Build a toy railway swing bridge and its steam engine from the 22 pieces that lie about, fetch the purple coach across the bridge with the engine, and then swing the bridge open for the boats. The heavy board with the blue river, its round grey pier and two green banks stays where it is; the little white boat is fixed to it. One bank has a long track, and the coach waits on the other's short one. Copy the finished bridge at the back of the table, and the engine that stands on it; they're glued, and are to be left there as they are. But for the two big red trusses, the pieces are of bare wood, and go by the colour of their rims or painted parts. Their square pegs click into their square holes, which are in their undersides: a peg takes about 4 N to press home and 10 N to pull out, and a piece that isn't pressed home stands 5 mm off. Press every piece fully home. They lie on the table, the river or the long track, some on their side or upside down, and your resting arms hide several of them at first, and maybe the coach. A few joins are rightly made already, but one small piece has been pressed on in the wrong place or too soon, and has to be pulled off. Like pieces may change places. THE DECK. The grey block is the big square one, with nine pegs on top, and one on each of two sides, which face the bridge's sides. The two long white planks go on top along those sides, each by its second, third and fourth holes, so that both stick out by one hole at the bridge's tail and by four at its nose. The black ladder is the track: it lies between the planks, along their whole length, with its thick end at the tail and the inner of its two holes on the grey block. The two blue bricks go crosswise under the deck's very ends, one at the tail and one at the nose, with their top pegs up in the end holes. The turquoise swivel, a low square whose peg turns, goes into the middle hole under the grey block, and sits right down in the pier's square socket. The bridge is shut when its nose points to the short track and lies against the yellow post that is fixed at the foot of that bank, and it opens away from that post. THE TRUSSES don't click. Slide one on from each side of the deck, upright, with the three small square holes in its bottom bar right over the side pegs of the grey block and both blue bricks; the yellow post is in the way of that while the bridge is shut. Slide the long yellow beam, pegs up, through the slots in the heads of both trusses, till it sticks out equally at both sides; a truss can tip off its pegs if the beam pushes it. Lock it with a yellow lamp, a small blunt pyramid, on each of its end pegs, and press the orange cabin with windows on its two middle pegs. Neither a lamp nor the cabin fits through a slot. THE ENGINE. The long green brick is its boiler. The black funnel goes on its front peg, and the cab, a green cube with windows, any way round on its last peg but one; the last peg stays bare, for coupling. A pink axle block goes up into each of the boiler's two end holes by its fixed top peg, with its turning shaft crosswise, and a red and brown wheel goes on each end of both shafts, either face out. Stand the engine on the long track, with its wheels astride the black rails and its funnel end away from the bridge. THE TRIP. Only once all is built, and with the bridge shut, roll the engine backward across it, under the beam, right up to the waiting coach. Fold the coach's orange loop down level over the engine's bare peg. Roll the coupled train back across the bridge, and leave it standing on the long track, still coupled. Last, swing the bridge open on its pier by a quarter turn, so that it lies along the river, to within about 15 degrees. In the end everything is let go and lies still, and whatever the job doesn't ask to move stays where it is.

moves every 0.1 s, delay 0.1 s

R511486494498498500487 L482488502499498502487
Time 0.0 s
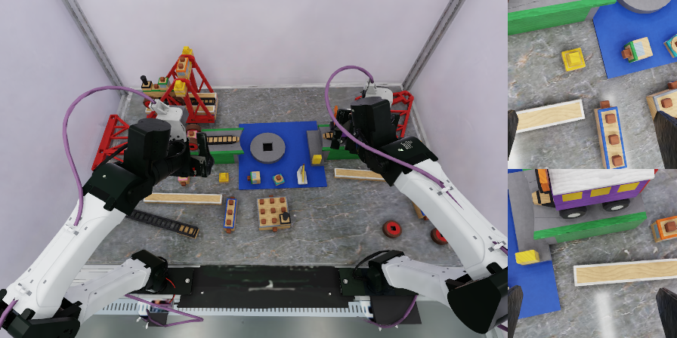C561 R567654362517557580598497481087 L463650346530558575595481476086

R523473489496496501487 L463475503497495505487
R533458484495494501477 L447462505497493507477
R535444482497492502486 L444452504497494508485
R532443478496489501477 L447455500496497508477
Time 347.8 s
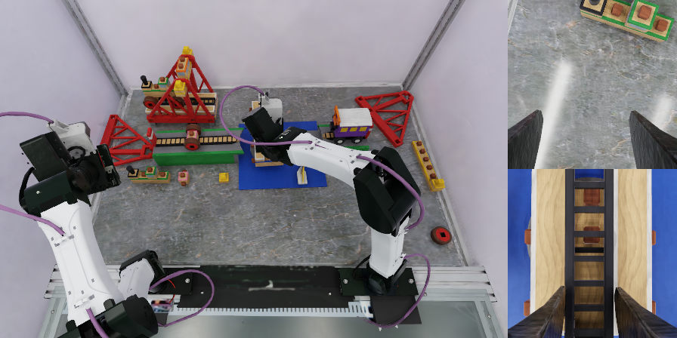C561 R509684381497564577600500503031 L404655336480571568596501528054

R502507495
R502507495
R502507496
R502507496
R502507495
R502507496
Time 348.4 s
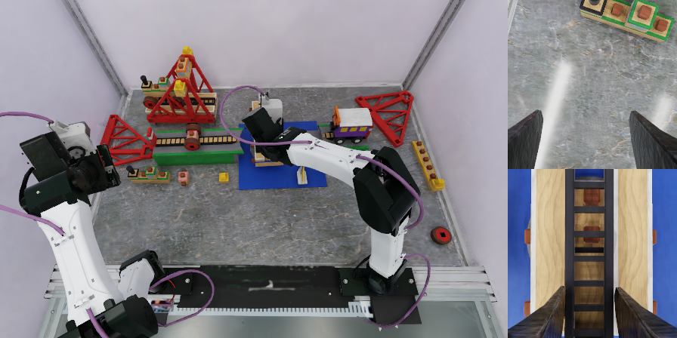C561 R509684381498564577600501503031 L404655336480571568596501528054

R502506496
R502505497
R501505497
R501504497
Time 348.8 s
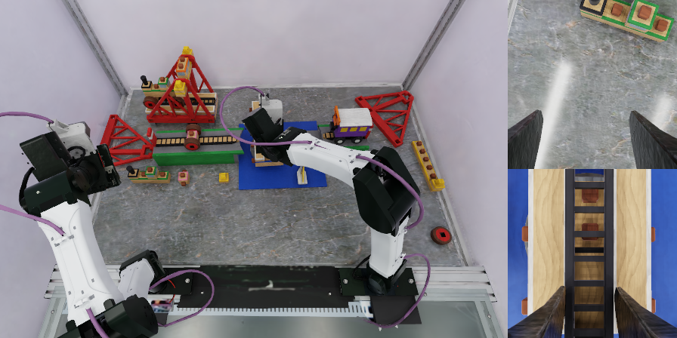C561 R510685380498565576600500503031 L404655336480571568596501528054

R500503498
R500502499
hold
hold
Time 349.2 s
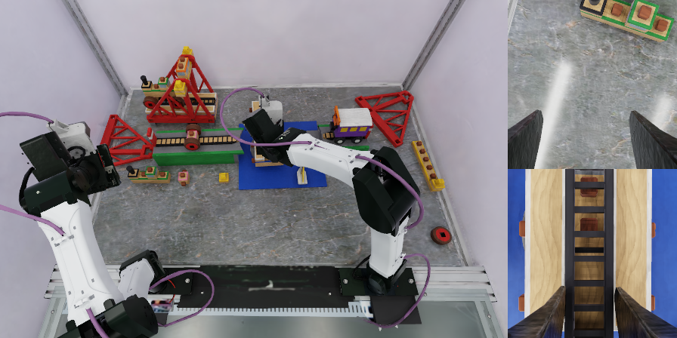C561 R510686380498566575600499503031 L404655336480571568596501528054

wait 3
R500502501
R501505500501500499490
R501506501
R500505502
R500505502
R500505502
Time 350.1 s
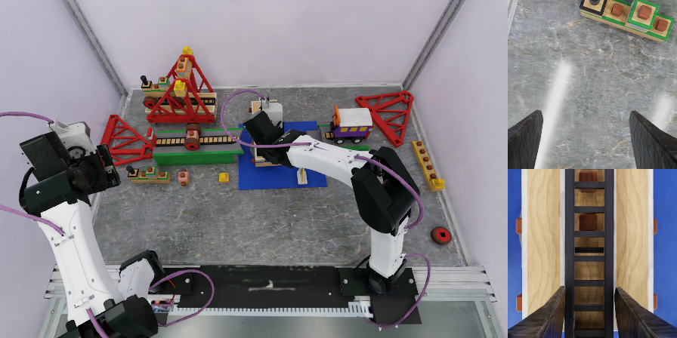C561 R510688379498566575600499503031 L404655336480571568596501528054

R500504502
R501504501
R501503501
R501503500
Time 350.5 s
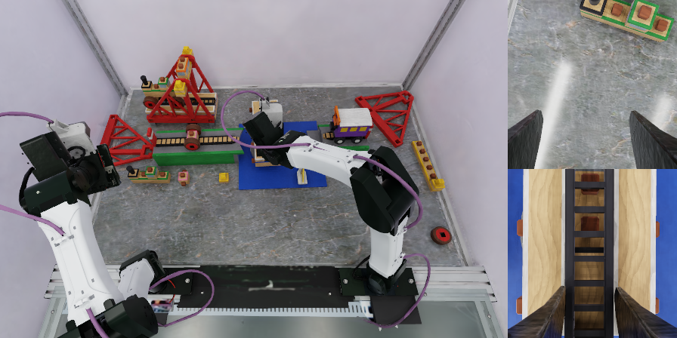C561 R510688380498566575600500503031 L404655336480571568596501528054

hold
hold
hold
hold
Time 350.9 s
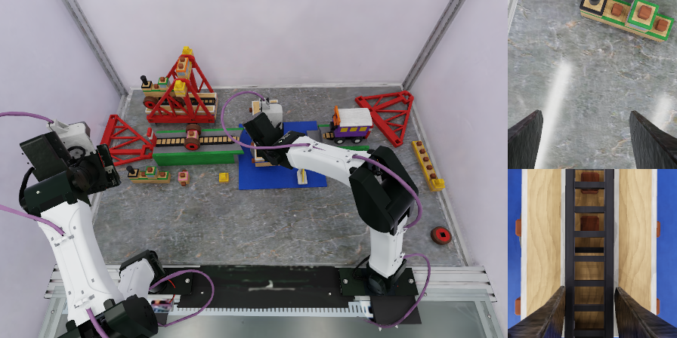C561 R510689380498566575600500503031 L404655336480571568596501528054

R502504499499500499490
R502509498
R504517494496499498490
R506524489493499496490
R508529486490498494490
R509534483489498493490
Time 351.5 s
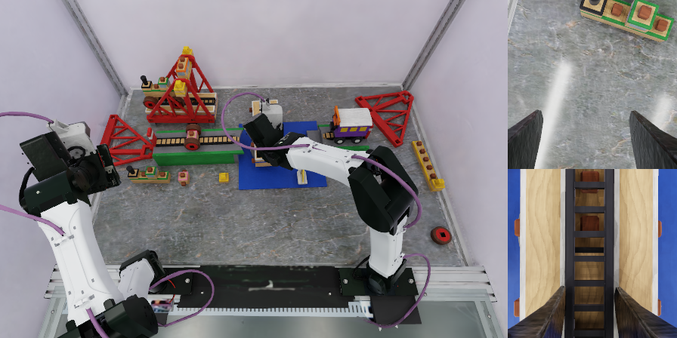C561 R510690380498565576600500503031 L404655336480571568596501528054

R511538480487498493490
R511538480487498493490
R512541479486498492490
R512543477485497491490
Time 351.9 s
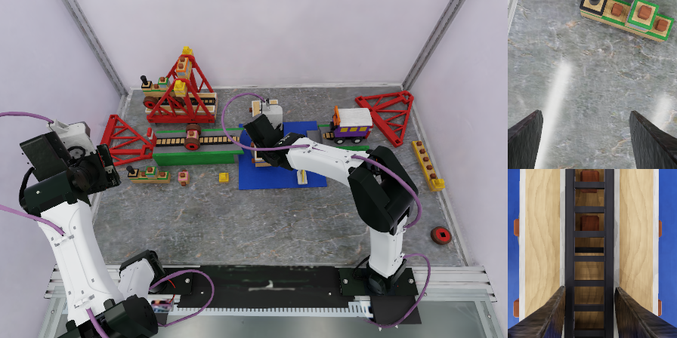C561 R510690380498565576600500503031 L404655336480571568596501528054

R513545476484497491490
R514546475484497490490
R515547473483497490490
R516550472482497489490
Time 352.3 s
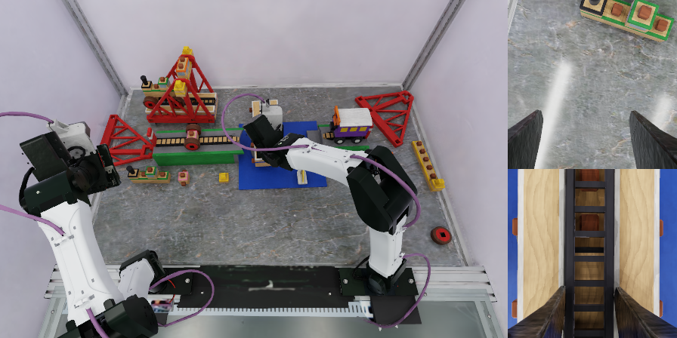C561 R510691380498565576600500503031 L404655336480571568596501528054

R516550472482497489490
R516550472482497489490
R516550472482497489490
R516550472482497489490
R516550472482497489490
R516550472482497489490
R516550472482497489490
R516550472482497489490
R516550472482497489490
R511536479487498492504
R507522487492499495500
R503509494496499498508
R500496502501500500500
R500497501501500500517
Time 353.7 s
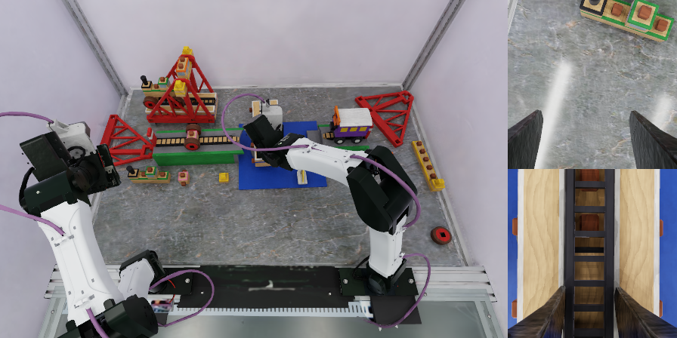C561 R510691380498565576600500503031 L404655336480571568596501528054

R500497501501500500517
R499492497500500500513
R498486493
R498473487
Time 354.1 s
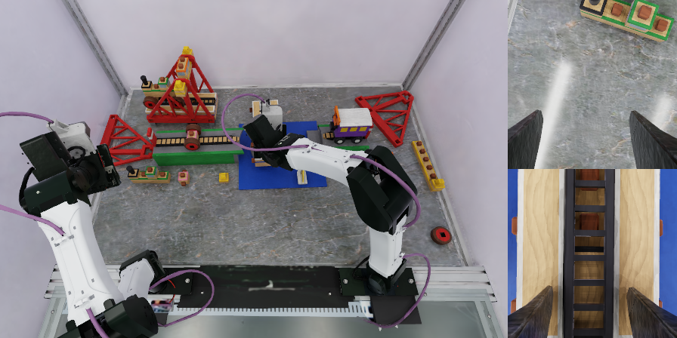C561 R510691379498566575600500503047 L404655336480571568596501528054

R499460482
R498460483
R497461489503500503500
R497465498505501505500
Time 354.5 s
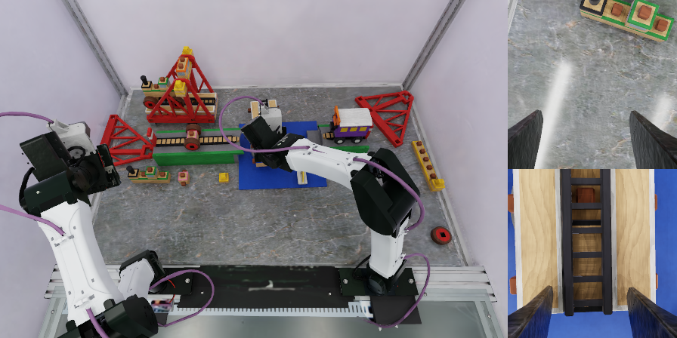C561 R511689375500568573600496504047 L404655336480571568596501528054

R498470502505502505500
R498473502504502504500
R498473502504501504500
R497474503505501504500
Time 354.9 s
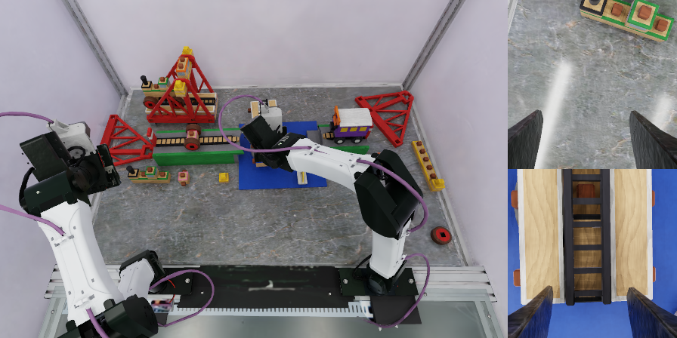C561 R511687374500568573600497504047 L404655336480571568596501528054

R497479503504501504500
R497488502502500502500
R498499500
R499506498
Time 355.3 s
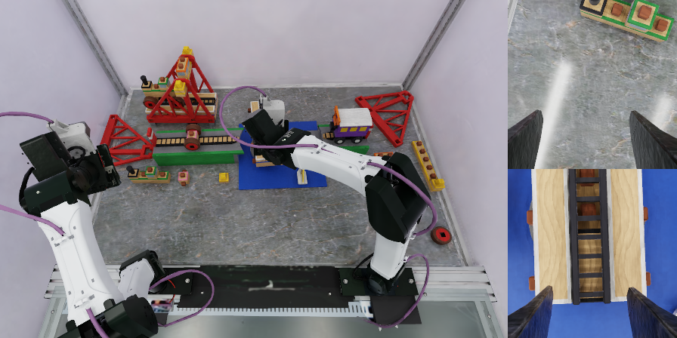C561 R510680375498564576600501502047 L404655336480571568596501528054

R500507498
R499507498
R500507499
R500506499
R500506499
R500506499
R500506499
R500506499
R500506499
R500506499
R500506499
R500505499
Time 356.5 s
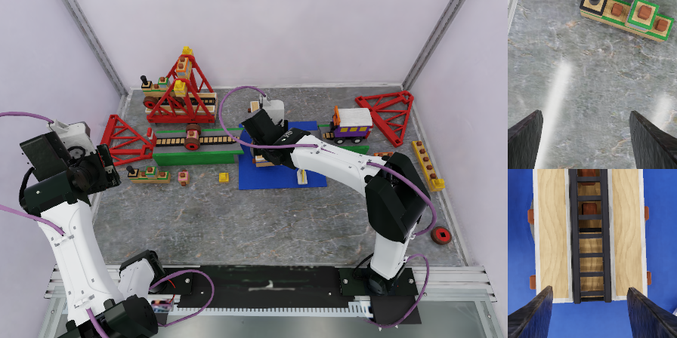C561 R510680375498565576600501503047 L404655336480571568596501528054

R500504499
R500502499
hold
hold
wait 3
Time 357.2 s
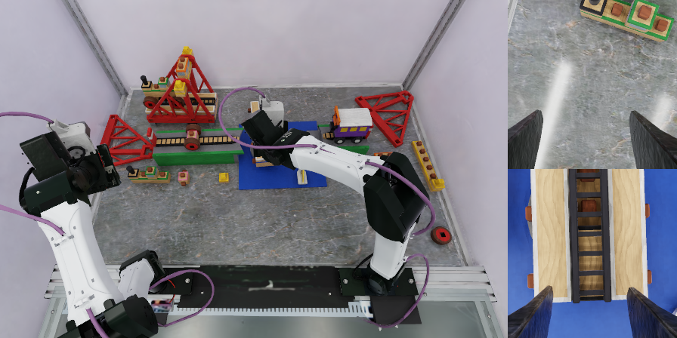C561 R510681375498565576600500503047 L404655336480571568596501528054

hold
R515501499502505500500
R530501498504509499500
R542500497505512499500
R548486501510516501500
R550473507514519504500
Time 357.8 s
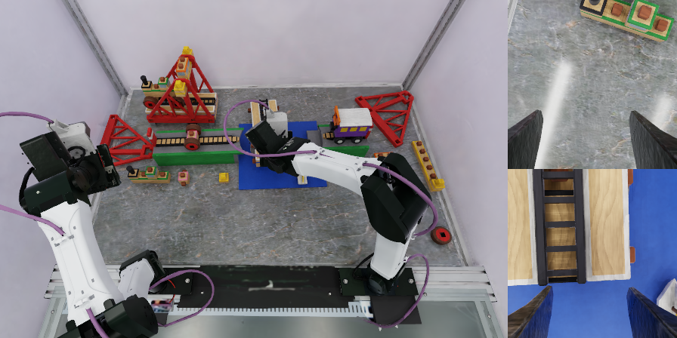C561 R517690370504569572600494501047 L404655336480571568596501528054

R549471509516520504500
R550476507515520503500
R551481505514520501500
R551484503514520501500
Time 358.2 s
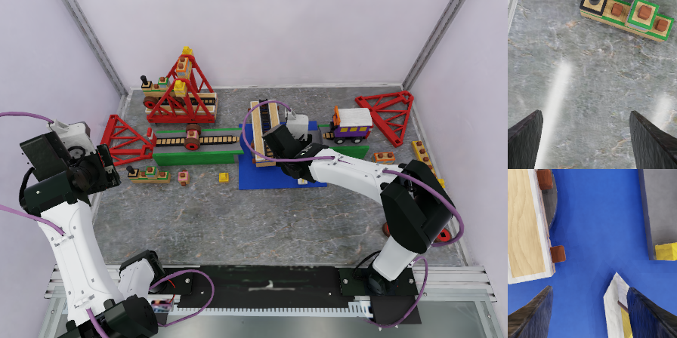C561 R531688369514564576599494486047 L404655336480571568596501528054

R552483503514521500500
R552482503515521500500
R552482504514521500500
R553483502514521499507
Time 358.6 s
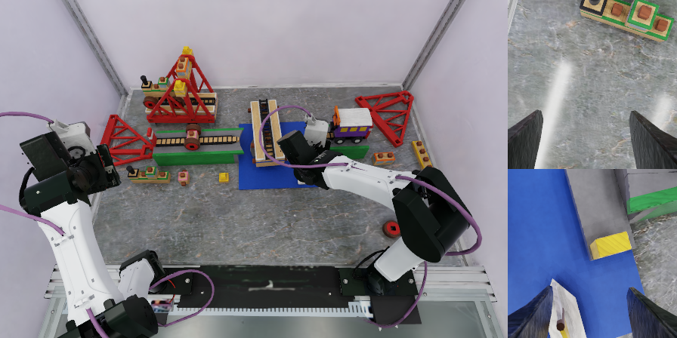C561 R545689367528559576596492472047 L404655336480571568596501528054

R554483502514521499507
R552484500514521498505
R553485500514521498500
R554485500514522498500
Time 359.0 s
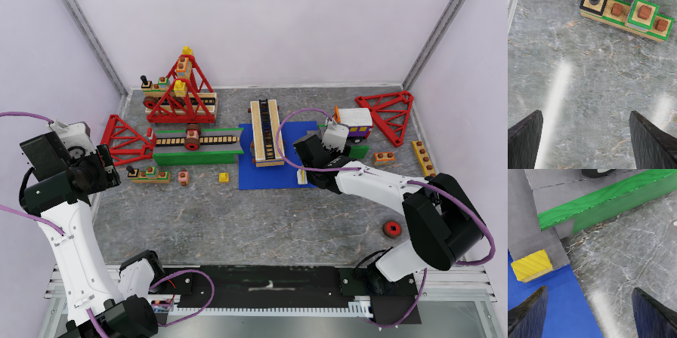C561 R559690366541553574589491456054 L404655336480571568596501528054

R553486499514521497500
R553485499514522497505
R553486498514522496505
R551485499513521496500
